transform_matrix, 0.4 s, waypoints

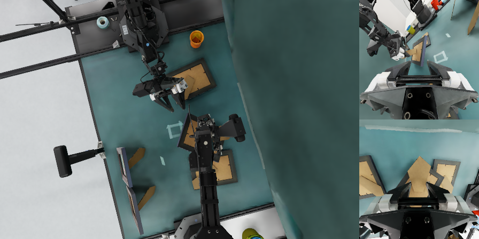R 148 -58 121, 24 -10 -97, 2 -99 11, 45. L 47 77 156, 21 -91 -36, -74 9 -67, 51. Camera 36 2 940, 1 4 -100, 97 -26 0
right matrix: 0.970 0.018 0.241 0.148 0.042 -0.994 -0.099 -0.058 0.238 0.106 -0.965 0.121; gripper: 0.045
left matrix: -0.639 -0.740 0.211 0.047 -0.404 0.089 -0.911 0.077 0.655 -0.666 -0.355 0.156; gripper: 0.051

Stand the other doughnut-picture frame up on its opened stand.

right matrix: 0.976 -0.203 -0.072 0.139 -0.211 -0.969 -0.131 -0.075 -0.043 0.144 -0.989 0.179; gripper: 0.000
left matrix: -0.781 -0.584 0.221 0.054 -0.343 0.105 -0.933 0.077 0.522 -0.805 -0.283 0.183; gripper: 0.052
